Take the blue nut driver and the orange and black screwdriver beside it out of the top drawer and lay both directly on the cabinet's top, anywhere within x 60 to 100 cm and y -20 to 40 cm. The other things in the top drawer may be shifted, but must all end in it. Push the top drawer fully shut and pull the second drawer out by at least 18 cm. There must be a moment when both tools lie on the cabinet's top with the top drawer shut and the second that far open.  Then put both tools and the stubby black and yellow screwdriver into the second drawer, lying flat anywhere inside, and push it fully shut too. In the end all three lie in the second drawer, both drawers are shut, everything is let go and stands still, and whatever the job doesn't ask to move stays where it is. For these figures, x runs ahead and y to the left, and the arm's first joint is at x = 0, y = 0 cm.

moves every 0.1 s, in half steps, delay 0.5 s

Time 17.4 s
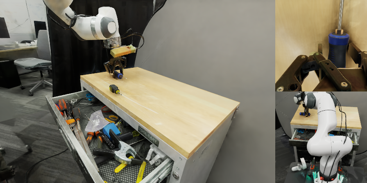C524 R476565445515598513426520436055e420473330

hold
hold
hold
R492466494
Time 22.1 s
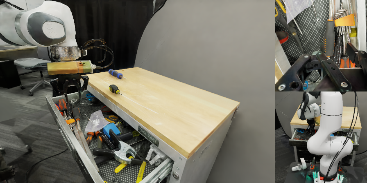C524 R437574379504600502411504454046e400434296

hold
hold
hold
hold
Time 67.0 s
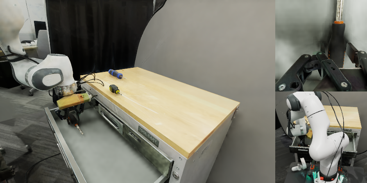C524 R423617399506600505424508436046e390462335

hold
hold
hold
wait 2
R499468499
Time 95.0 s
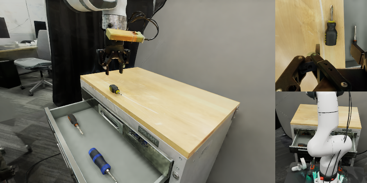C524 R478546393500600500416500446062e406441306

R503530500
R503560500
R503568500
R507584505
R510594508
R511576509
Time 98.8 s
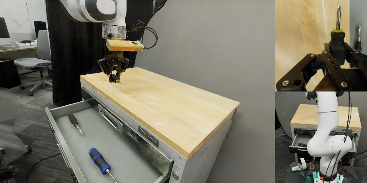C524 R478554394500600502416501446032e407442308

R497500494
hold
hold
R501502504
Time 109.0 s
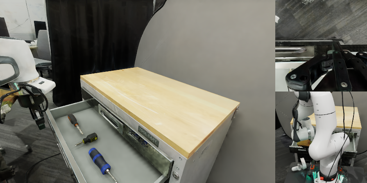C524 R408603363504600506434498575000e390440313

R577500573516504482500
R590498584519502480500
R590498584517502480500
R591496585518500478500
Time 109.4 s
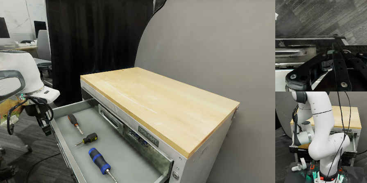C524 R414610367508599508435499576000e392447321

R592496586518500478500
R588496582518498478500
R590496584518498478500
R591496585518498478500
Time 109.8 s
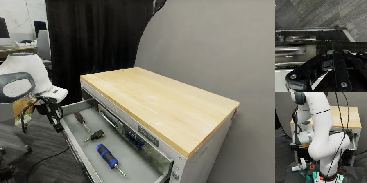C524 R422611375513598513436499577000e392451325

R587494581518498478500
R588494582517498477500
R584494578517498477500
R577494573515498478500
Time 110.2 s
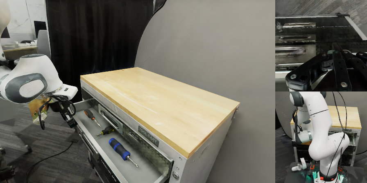C524 R433611384520596518436499577000e393455329

R558494558514498482500
R551494551511498485500
R543494545512498486500
R539494540510498488500
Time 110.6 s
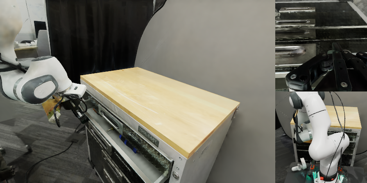C524 R444611393527593523436499577000e394461333

R532494536509498489500
R530494533509498489500
R527494530509498489500
R527492530509498489500
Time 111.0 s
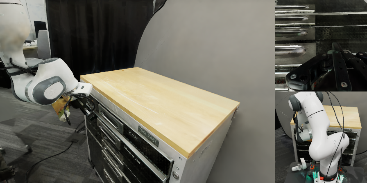C524 R450611399532591526437500577000e394464336

R528492531509498489500
R534490534509498489500
R536488537509498489500
R536488537509498489500
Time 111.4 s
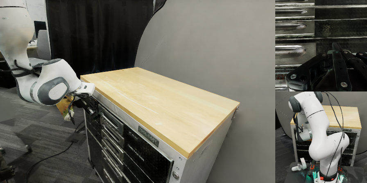C524 R453611402534590528437500577000e394467337

R536486537509498489500
R536486537509498489500
R536484537509498489500
R536484537509498489500
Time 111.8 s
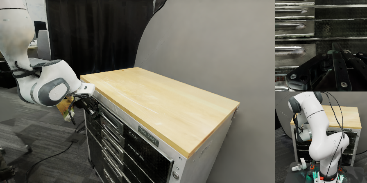C524 R453612402534590528437500577000e394467337

R536484537509498489500
R536484537509498489500
R536484537509498489500
R516482518508498490500
R494480500505498493500
R474474480501498499500
R451466461499498501500
R440464449496498504500
R432432440494498508540
R428406436491498511540
R431380433488498514540
R431366433488498516540
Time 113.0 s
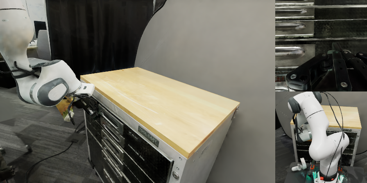C524 R451612401534590528437500577000e392466337

R436376439489498515540
R443394444492500512540
R457430455495500510540
R469462466497498506540
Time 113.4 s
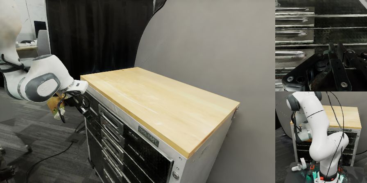C524 R444604395531592524436501577022e388457331

R480482475500498503531
R488490481499498501522
R492492485500498500513
R493490490
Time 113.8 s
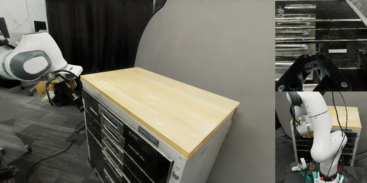C524 R438589390525595520436501577058e383445320

R493488493
R493490495
R496492498
R499496499
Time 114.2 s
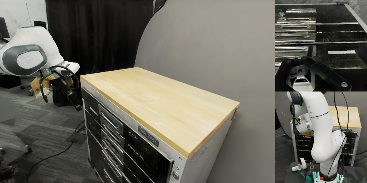C524 R436588388524595519436501577089e382442316

hold
hold
R503500503
R503500503
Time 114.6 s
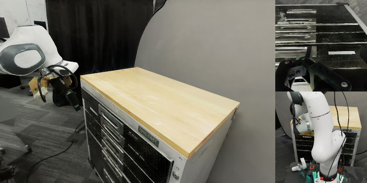C524 R435587387524595519436501577089e382441315

R503500503
R503502503
R503502503
R503502503
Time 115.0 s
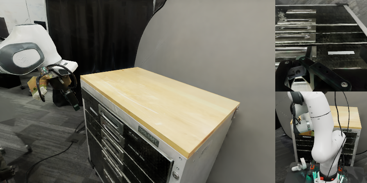C524 R435586386524595519436500577089e382440314

hold
hold
hold
hold
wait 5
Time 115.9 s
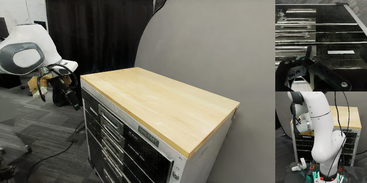C524 R435586387524595520435501576089e382440314

hold
hold
hold
hold
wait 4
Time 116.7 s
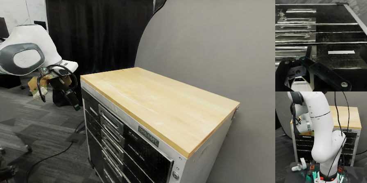C524 R435587387524595520436501577089e382441314

done
